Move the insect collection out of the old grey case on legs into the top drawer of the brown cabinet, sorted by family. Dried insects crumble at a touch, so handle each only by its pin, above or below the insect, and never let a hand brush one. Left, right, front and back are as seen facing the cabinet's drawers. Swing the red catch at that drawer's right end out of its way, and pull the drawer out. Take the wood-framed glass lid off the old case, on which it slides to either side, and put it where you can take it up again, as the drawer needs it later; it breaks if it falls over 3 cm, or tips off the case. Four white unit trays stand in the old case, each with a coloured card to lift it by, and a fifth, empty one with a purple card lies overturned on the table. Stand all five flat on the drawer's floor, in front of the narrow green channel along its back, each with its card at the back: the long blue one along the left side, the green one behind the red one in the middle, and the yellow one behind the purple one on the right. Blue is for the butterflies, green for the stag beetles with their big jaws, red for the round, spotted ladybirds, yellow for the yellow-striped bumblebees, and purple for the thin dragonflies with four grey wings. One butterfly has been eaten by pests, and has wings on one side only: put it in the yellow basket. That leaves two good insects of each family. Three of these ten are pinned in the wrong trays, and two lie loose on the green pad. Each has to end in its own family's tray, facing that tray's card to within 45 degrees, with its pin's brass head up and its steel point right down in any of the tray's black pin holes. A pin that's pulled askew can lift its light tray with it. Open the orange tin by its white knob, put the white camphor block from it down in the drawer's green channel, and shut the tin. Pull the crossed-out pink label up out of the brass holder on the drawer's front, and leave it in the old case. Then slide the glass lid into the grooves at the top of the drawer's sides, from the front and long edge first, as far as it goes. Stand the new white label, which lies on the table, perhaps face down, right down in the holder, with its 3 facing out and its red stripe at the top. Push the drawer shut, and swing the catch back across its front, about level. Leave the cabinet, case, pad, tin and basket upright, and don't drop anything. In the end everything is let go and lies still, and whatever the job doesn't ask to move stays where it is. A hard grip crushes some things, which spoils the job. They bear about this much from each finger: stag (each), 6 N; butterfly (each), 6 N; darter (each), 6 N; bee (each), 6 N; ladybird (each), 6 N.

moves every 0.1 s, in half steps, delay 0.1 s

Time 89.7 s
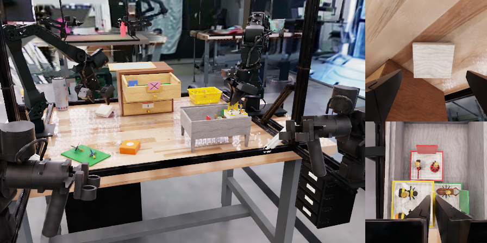C521 R542587530464593490474501597003 L412611593516591539409499542080

R432456549
R442464544502498497499
R446470542
R465480526
R465482526
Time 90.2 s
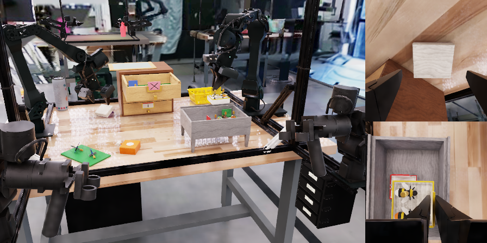C521 R527577540466594491474500596003 L412611593516591539409499542080

R456478534
R446472544501500498499
R467480527
R465482526
R456480534
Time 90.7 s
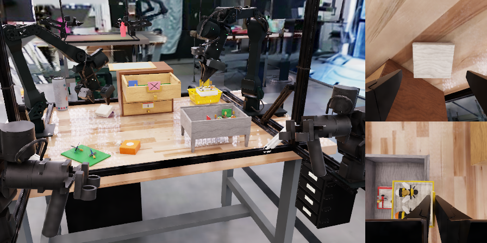C521 R517572548467594491474500597003 L412611593516591539409499542080

R443472545
R467482527
R467484530
R458482538
R445476549
